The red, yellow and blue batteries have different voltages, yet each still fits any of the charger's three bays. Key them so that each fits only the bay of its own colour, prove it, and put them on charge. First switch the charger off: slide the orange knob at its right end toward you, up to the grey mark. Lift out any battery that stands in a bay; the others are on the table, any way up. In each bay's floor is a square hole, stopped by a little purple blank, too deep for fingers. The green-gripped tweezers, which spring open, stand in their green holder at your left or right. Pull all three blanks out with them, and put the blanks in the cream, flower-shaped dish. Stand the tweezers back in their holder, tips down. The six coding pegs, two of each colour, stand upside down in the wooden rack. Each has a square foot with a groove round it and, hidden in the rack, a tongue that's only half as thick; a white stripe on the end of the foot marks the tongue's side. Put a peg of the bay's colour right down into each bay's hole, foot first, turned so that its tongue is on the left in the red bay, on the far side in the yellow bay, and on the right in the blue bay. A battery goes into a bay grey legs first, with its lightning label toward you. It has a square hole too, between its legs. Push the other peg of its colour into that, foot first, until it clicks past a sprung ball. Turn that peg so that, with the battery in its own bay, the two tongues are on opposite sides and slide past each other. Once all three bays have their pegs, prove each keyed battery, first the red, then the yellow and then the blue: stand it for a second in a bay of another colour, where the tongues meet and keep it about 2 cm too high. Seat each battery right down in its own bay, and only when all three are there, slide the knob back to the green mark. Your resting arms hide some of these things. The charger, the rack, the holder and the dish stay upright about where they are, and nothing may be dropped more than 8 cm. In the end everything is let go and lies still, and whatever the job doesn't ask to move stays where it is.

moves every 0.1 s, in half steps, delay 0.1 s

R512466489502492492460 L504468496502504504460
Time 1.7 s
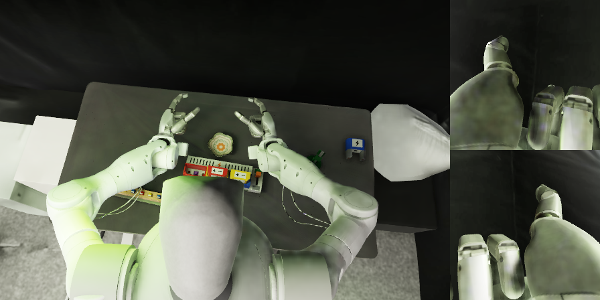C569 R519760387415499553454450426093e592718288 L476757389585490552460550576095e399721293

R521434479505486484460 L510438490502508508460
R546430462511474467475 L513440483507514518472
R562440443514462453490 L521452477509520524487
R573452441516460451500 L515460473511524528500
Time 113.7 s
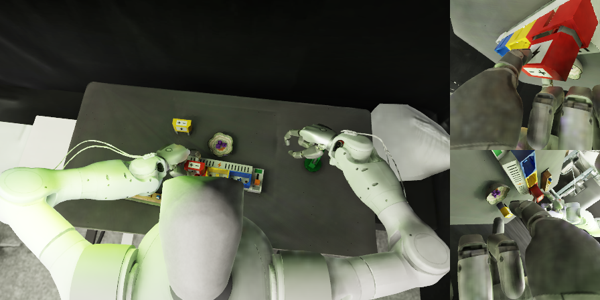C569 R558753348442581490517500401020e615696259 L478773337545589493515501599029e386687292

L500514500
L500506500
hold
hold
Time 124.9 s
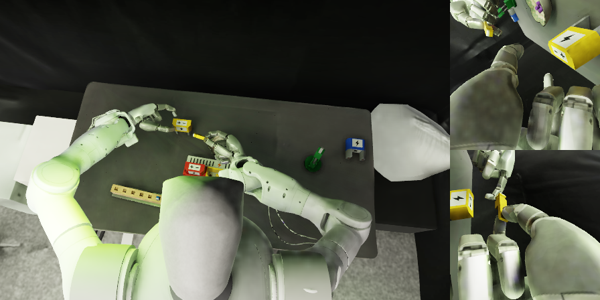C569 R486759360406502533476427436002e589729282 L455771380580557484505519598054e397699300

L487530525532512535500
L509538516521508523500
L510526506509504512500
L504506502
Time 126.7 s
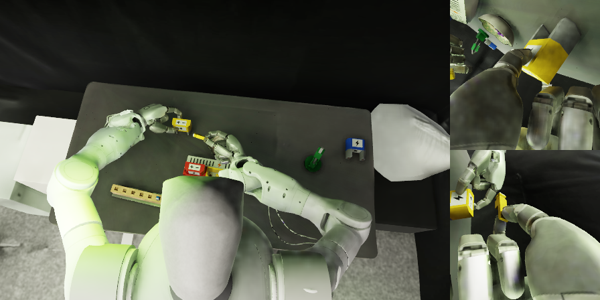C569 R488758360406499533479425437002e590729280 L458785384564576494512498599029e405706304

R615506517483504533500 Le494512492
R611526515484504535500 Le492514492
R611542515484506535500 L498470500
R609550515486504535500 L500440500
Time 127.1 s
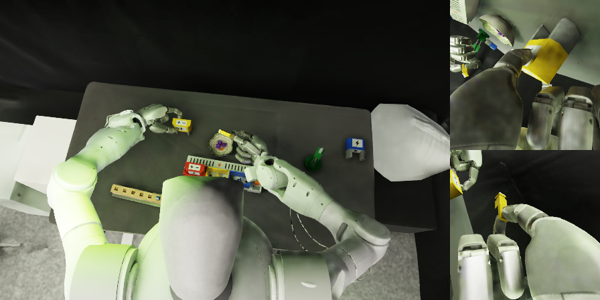C569 R512761363409479537498415448002e598727271 L459784384564576493512499599029e404707303

R607552515483504533500 L528448499483486485490
R609550515483504533500 L562468493465472470490
R560528509491502518500 L572476489459470468490
R510506502 L570474489461470468490
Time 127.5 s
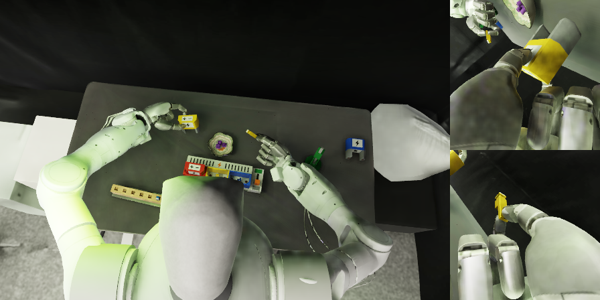C569 R534771366417463543518411458002e599729267 L468775383576564490499517599029e400703302

L570474489463470468490
L570474491463472468490
L572472491460472466490
L572470491460470466490
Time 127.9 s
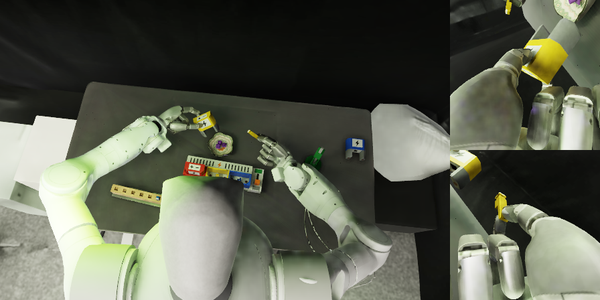C569 R534771367418463543518411458002e599729267 L483770380592540494485549586029e401706301

L572470491463470468490
L572468491463470468490
L572468493462470466490
L572466493462470466490
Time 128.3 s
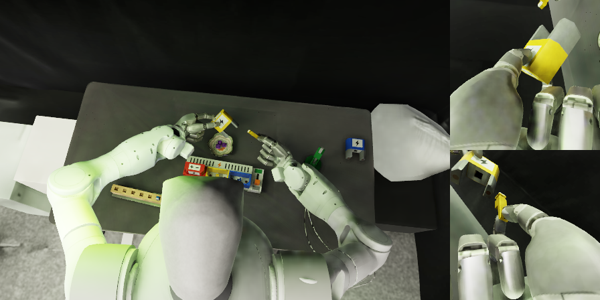C569 R534771367418463543518411458002e599729267 L497767377598519506482574565029e403711301

R473486513 L540476496481484481490
R443474529 L506484504
R461484518 L496486510
R490496504 L498484508
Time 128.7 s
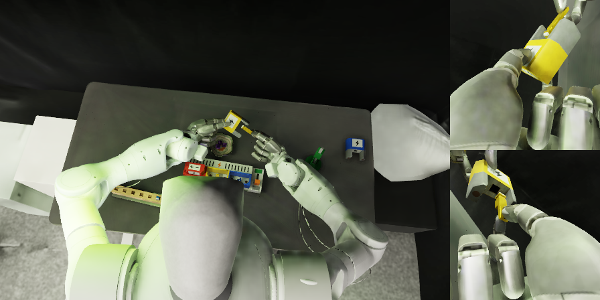C569 R528769370418463543518411458002e597730270 L506764375598507517486587548029e406715301

L498484506
L498484508
L498490504
L498494502
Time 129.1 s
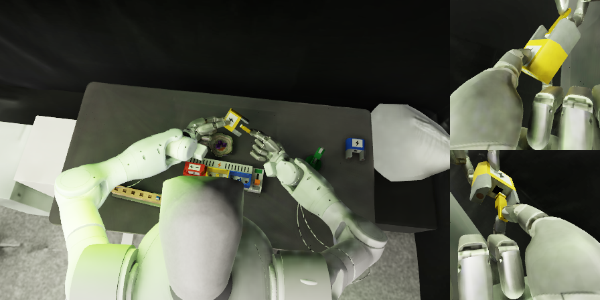C569 R527768370418462543519411458002e597730270 L506763376598506517486586549029e406715301

hold
hold
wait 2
R490494504504498496500
R478486511508498492500
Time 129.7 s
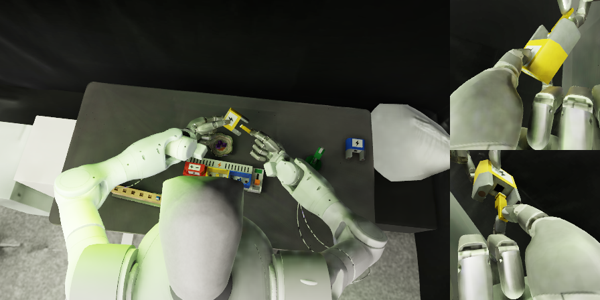C569 R527768370417463542518411458002e596730270 L506762376598506517486586549029e406715301

R480488509506498496500
R486492505
R490494504
R488496507
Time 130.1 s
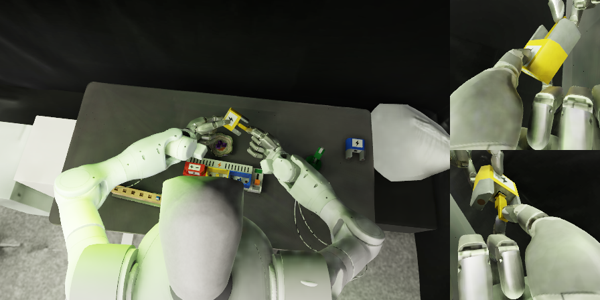C569 R523766372416464540516412455001e595730272 L505762377598506517486586549029e406715301

R492498504
hold
hold
hold
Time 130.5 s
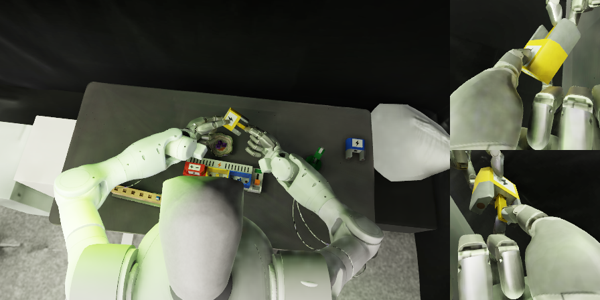C569 R522765373416464540516412455001e594730273 L505762377598506517486586549029e406715301

R492496504
R482492509
R476490511
R476490511
R488496507
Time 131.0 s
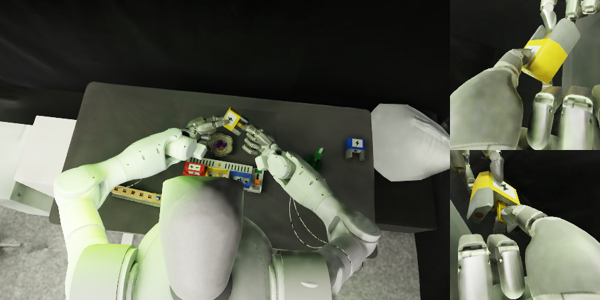C569 R518763375416464540516412455000e593731275 L505763377598506518486586549029e406715301

R496500502
hold
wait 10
R500500500498500498522
R500500500498500498522
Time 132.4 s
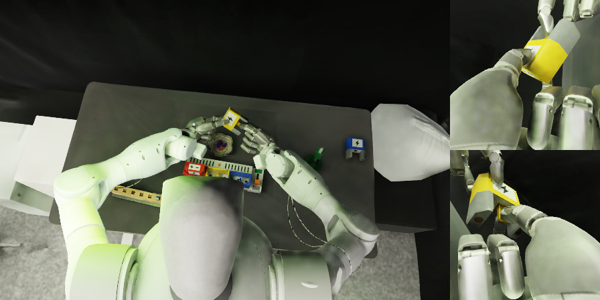C569 R517763375416464540516412455004e592731275 L505762377598506518486586549029e406715301

R500498498500500500513
L498502502
hold
hold
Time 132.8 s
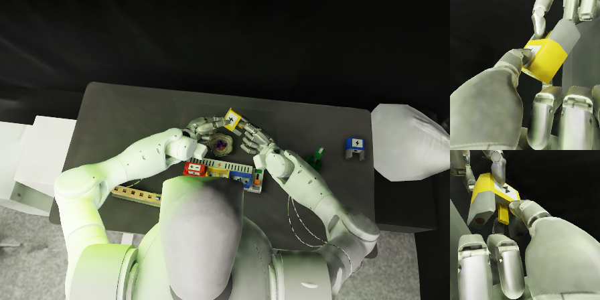C569 R517763375416465541515412455020e593731275 L506762376598506517487586549029e406715301

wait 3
R527512487 L492498504
R557526471 L486494507
R567490479495504486540 L497494472521516515490
R568450489491506474540 L511494435539532530490
R574444493491506470540 L513494429544536534490
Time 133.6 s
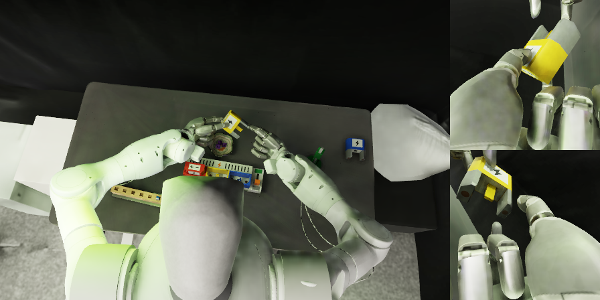C569 R526764371415469542511410457043e599727270 L505762374599510512485581556029e404713300

R574454493490506466535 L513494429546536534490
R578462493490508466520 L513496429544534534490
R580470492489508466506 L513494429544534534490
R582480490488506462500 L513494429546534536490
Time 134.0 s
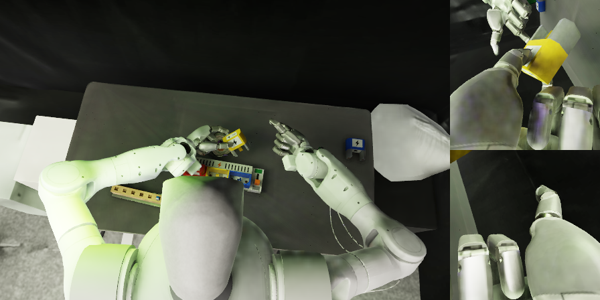C569 R544753369412498548484407466091e611710263 L508761356592539491488549587029e401703302

R584486490488506462500 L513494429546534536490
R586496490488508462500 L515494429544536534490
R588502490488508460500 L515494429544536534490
R590512490486508461500 L511510441535528528490
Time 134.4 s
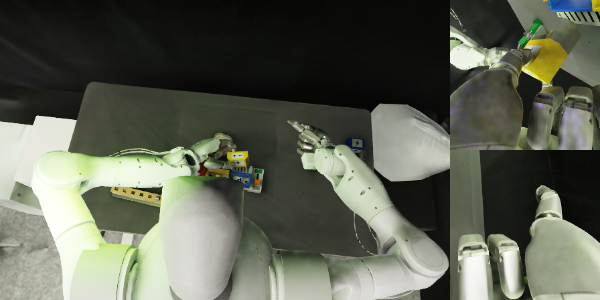C569 R560751367417524551459412475091e615701257 L511760341577563486502518598029e402693304

R592520490486510459500 L510526456529522523490
R596530488486510457500 L505518476515512511490
R598538488486508457500 L502502496
R600546488484508457500
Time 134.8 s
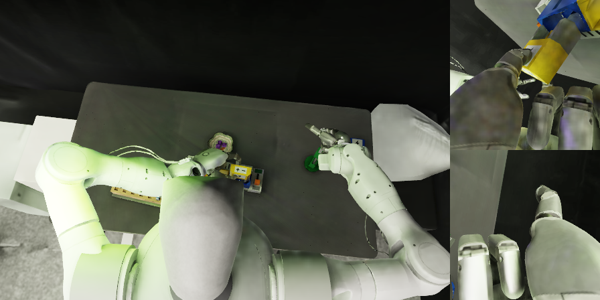C569 R583757364436557552429431489091e616696255 L513763331563577489518499598029e408686307

R600550488484510457500
R616548491486510449500 Le508488504
R638554488483512439500e487436559 Le510488504
R652556487481512433500e477436573
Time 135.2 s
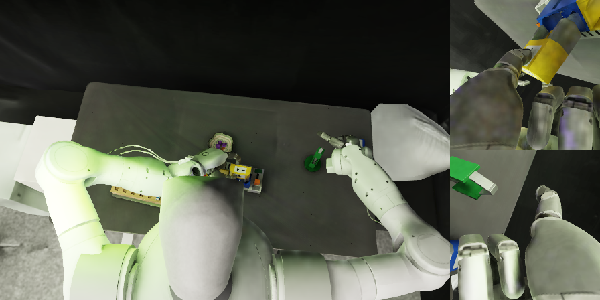C569 R598767362455576547414450498091e615691260 L513763331563577489517500598029e408685308

R664556487479514429500e470444583
R658548489481512431500e462464590
R612542493486506449500
R552528496491504476500
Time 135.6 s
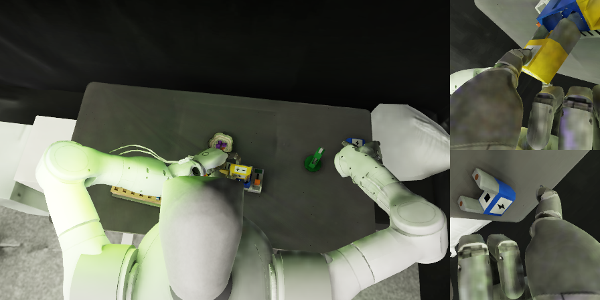C569 R625778359494592539401489510091e610683274 L513763331563577489518500598029e408685308

R506506500
hold
hold
hold
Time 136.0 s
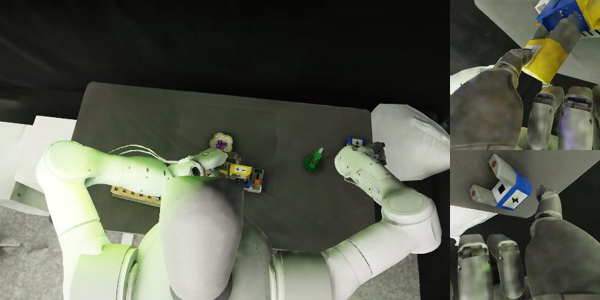C569 R631782358504594535401500512091e607684279 L513763331563577489518500598029e409685308

L504506498500498500490
L506512498498496502490
L504520498
L500524498
L500526498
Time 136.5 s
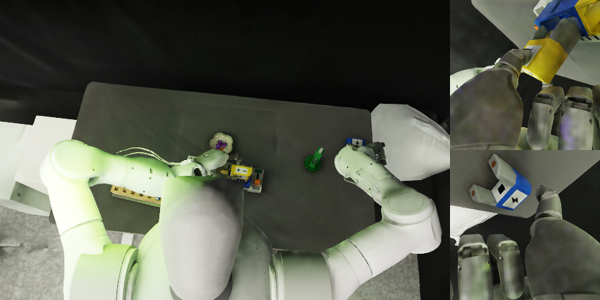C569 R631782358504594535401500512091e607684279 L514766331562577490516500599029e411686309

L500528500
L500522500
L500514500
L500506500
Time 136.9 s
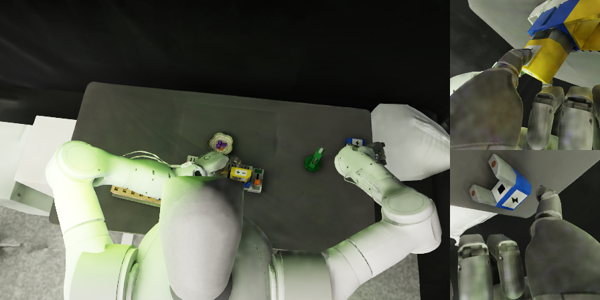C569 R631782358504594535401500512091e607684279 L514771331562577490516501599029e412689309

hold
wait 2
L500500500500500500528
L500500500500500500528
L500502500500500500521
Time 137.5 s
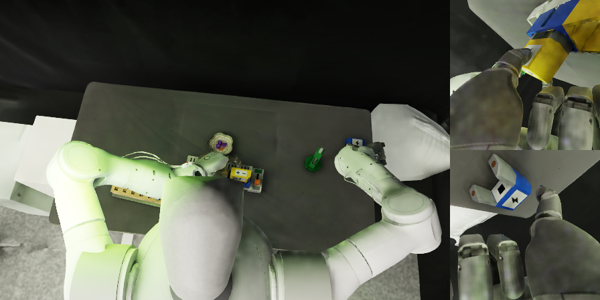C569 R631782358504594535401500512091e607684279 L514771331562577490516501599031e412690309

hold
hold
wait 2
R502520506
R503538514
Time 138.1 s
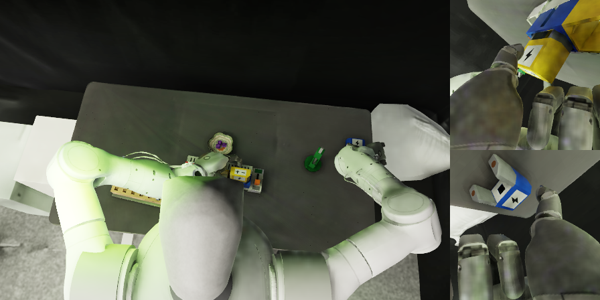C569 R631783359504594535401500512091e607684279 L514772331562577490516500599052e412690309

R500524508
R498506502e492498510
Re491490512 L496476500
L492454500
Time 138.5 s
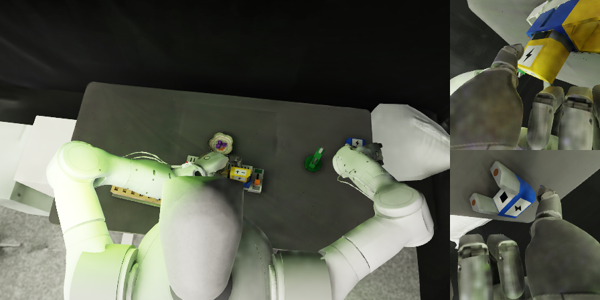C569 R631787360504594535401500512091e605687283 L514771331562577489516501599052e412689309

L490446504
L490446504
Re487486519 L451466524500502502500
Re483482523 L412486542502506502500
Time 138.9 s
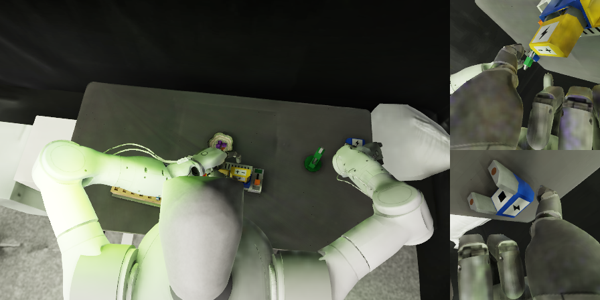C569 R631787360504594535401500512091e604686283 L512761331562577489516500599052e408683307

R498496504 L400490546502508502500
L402488546500508504500
L404486546500508504500
Re483486521 L404488544502508502500
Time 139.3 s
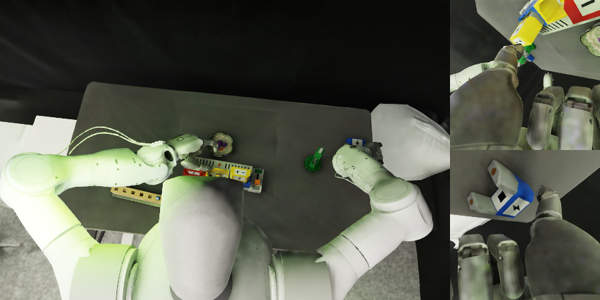C569 R631787360504594535401500512091e603684286 L490758341559579485524501597052e392679297

Re481484523 L402488544502508502500
R500498504 L402488544502508504500
L404488544502508504500
L404488544500508502500
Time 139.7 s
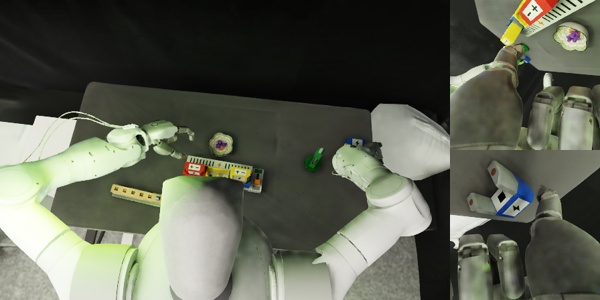C569 R631787360504594535401500512091e601683288 L468755351556581482531500595052e385677290

L404490544500508502500
Re485488517 L404490544502508504500
Re485490515 L447494522
L490500502
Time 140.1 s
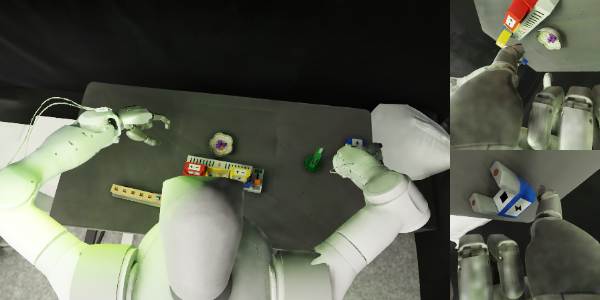C569 R631787360504594535401500512091e599682289 L450753360554582480536500593052e383678288

hold
hold
hold
hold
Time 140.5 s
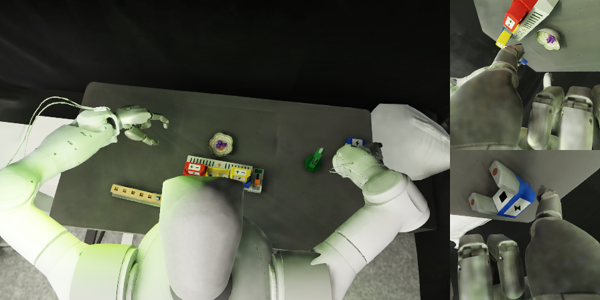C569 R631787360504594535401500512091e599682290 L448753360553582480536500593052e383678287

hold
hold
R500518508502498498500
R499538516
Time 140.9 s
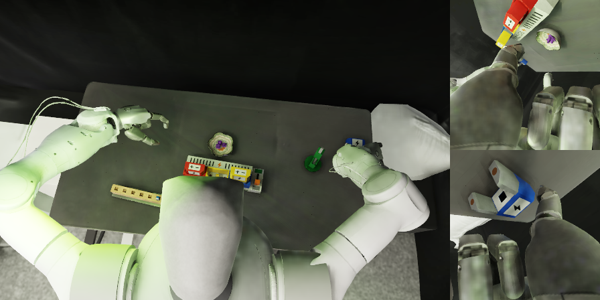C569 R631787360504594535401500512091e599681290 L448753360553582480536500593052e383678287

R499546516
R501548516
R500528506500500500460
R498508498500500500460 Le496510496
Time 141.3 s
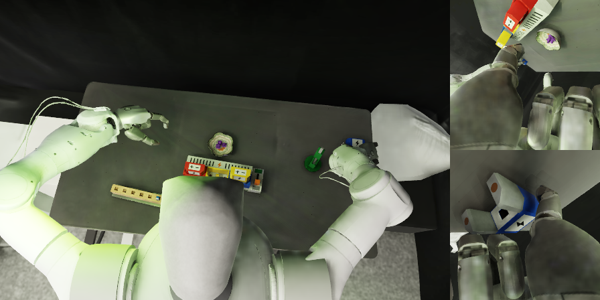C569 R632796364505593536401501511079e595691294 L448753360553582480536500593052e383678287

R500500500500500500460e492498506 Le496510496
R500500500500500500460e492498506
R498500500498500500460
R500500500500502500460
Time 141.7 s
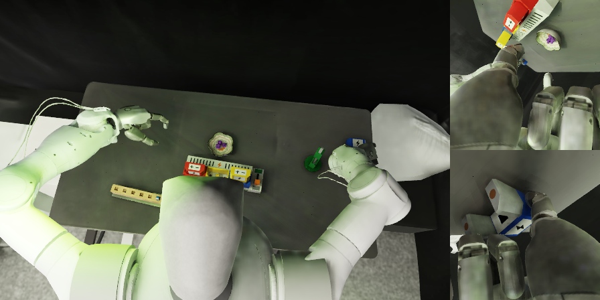C569 R632796364505593536401501511066e595691295 L448753360553582479536500593052e383679287

L534506504480482493500
L568516507459462488500
L578520507453460488500
L578520507453460488500
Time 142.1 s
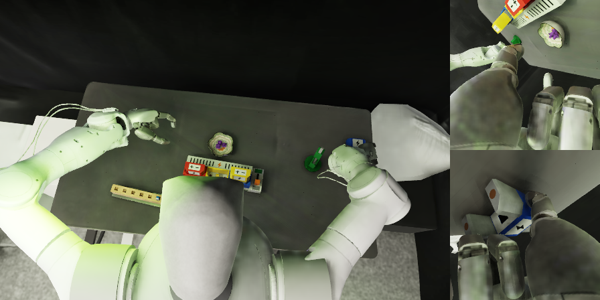C569 R632796364505593536401501512066e594691295 L456755361561576476522513597052e385680290

L578518505455458488500
L578518505455458488500
L580518506455460486500
L580520506455460486500
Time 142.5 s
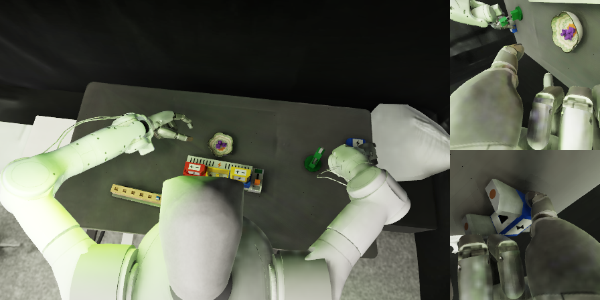C569 R632796364505593536401501512066e594691295 L475759363578558475491550586052e392684297

R500470500 L578520507455460488500
R500440500 L580518504455458488500
R477420523506480500490e504430490 L580518504455458486500
R452414540510462502490e503426486 L580518506455460486500
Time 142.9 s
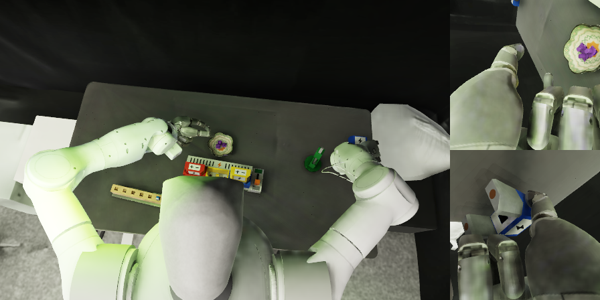C569 R630788365504593536400501509066e596684293 L492763365590542486473577557052e401689304

R440416543510458504490 L580518506455460488500
R440424537510460504490 L580518504455458486500
R435434533512462503490 L546510500476478491500
R433440529510462504490 L512502497494498498500
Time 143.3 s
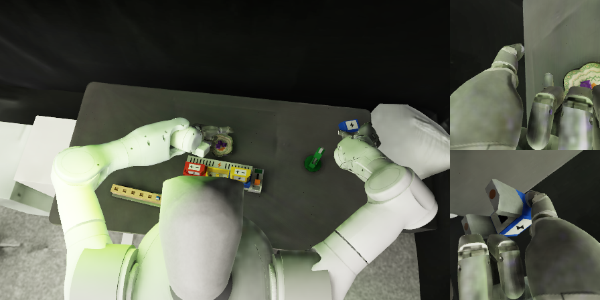C569 R617771373490590543403499478066e597671289 L508767367595531502469593521052e411696308

R431450523510462504490 Le506484504
R427456519510462504490 Le508482506
R425468513510464504490
R420474510510464504490
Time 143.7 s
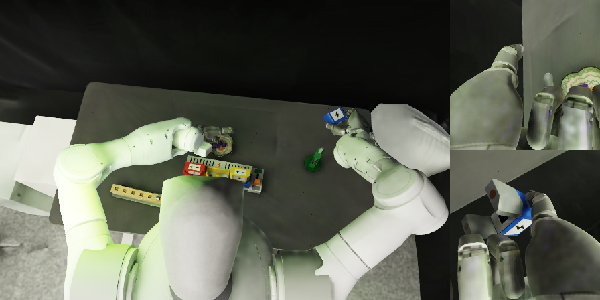C569 R602761377474586544413500450066e597665286 L508767367595531502469593519052e413695309

R418482504508464502490
R414490502508464502490
R410500496510466504490
R409508490510468504490 Le508482504
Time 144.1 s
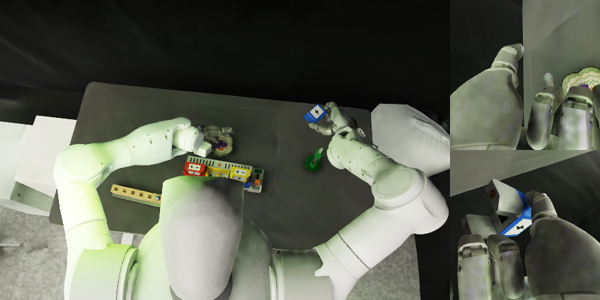C569 R584758378461582541430502429066e596664287 L508767367595531502469593519052e413695309

R405516484508468502490 Le510480506
R403524480508468502490
R399534476508468504490
R397540473506468504490
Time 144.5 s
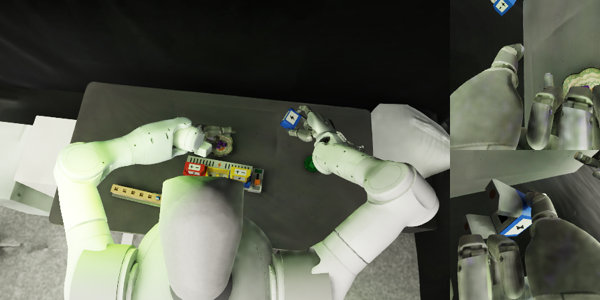C569 R563762374450579536449507414066e594667291 L509767367595531502470593520052e414693310

R397542471506470502490
R397542471508470502490e483546527
R395542471508468502490e485552525
R399542472508470504490 Le508486504
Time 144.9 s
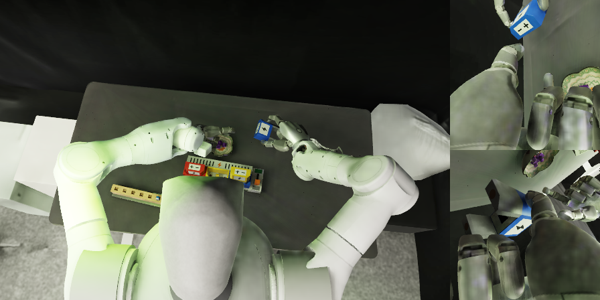C569 R540771368441576527471511405066e590675297 L508767367595531502470593520052e415693310

R441524483504484502490 L528510501e531496511
R488506495 L556518504
L538514498
Re510506494 L510504498
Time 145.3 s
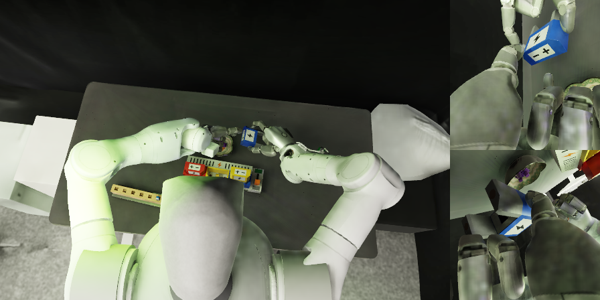C569 R530775365438575523481513403066e587681301 L515769367595531502470593520052e420693312

Re510508494
hold
hold
hold
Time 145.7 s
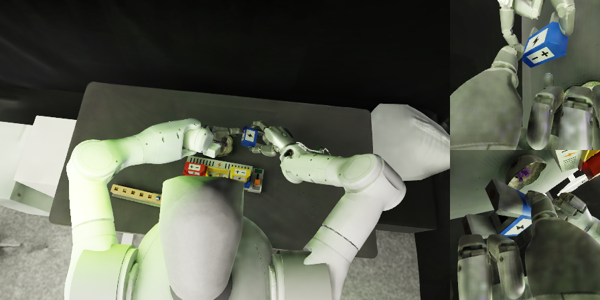C569 R530775365438575523481513403066e587681300 L515770367595531502470593520052e421694312

hold
hold
hold
hold
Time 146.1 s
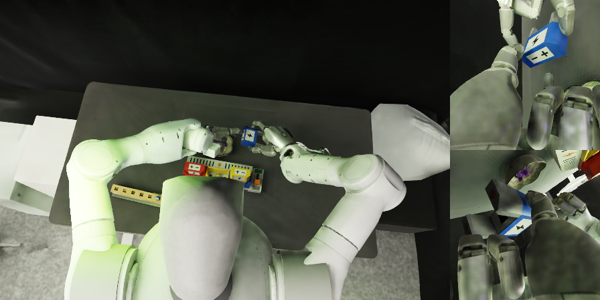C569 R530775365438575523481514403066e588681300 L515770367595531502470593520052e421694312

L514508499502498500500
L530518499502496498500
L538518498
L540514500
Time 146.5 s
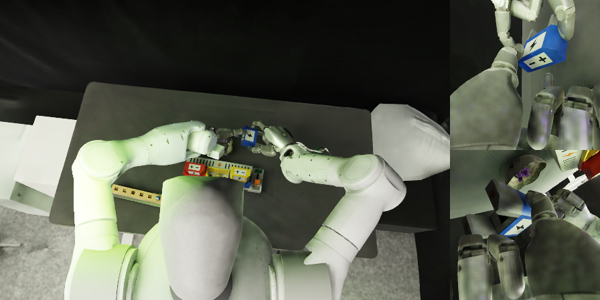C569 R530775365438575523481513403066e588681300 L520772367595530504470593520052e424696312

L524508499500500500460
L506502498500500500460
L498500502500498500473
L498500502500498500473
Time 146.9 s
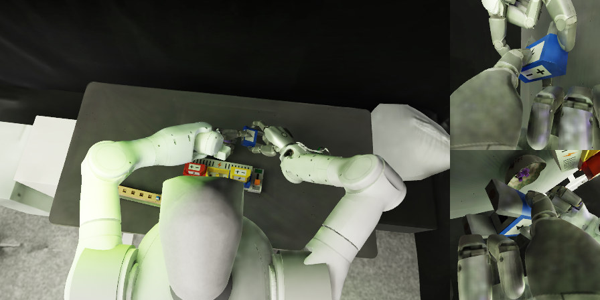C569 R530775365438575523481513403066e588681300 L524773367595530504470593520029e428698313

L498500502500500500473
hold
hold
hold
